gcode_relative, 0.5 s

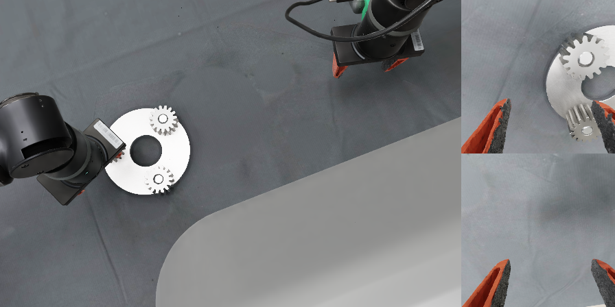R 322 -214 112, -7 2 -100, -28 -96 0, 63. L 341 181 76, 1 -1 -100, 39 -92 1, 64. Camera 175 51 770, 17 -7 -98, -40 -92 0

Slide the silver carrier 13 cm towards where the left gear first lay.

T1 G91 G1 X0.0 Y0.0 Z0.0 A0.0 B0.0 C0.0 S63.8
T2 G91 G1 X-8.8 Y42.8 Z17.4 A0.1 B0.0 C0.0 S64.3
